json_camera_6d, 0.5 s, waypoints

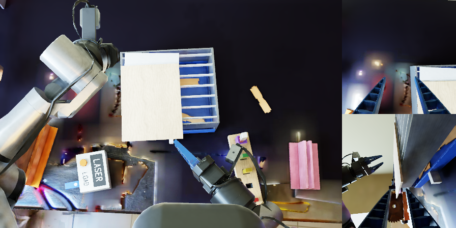R 18 83 1042, -67 -68 30, 10 31 94, 28. L -184 -157 1037, -2 -29 96, 100 -5 1, 55. Camera 1142, 0 -25 -97
{"right": {"position": [0.018, 0.083, 1.042], "rotation": [0.733, -0.666, 0.140, 0.104, 0.313, 0.944], "gripper": 0.028}, "left": {"position": [-0.184, -0.157, 1.037], "rotation": [-0.042, -0.956, -0.290, 0.999, -0.046, 0.009], "gripper": 0.055}}

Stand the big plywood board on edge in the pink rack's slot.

{"right": {"position": [0.012, 0.080, 1.047], "rotation": [0.733, -0.660, 0.165, 0.077, 0.322, 0.943], "gripper": 0.028}, "left": {"position": [-0.184, -0.159, 1.035], "rotation": [-0.041, -0.954, -0.296, 0.999, -0.045, 0.008], "gripper": 0.056}}
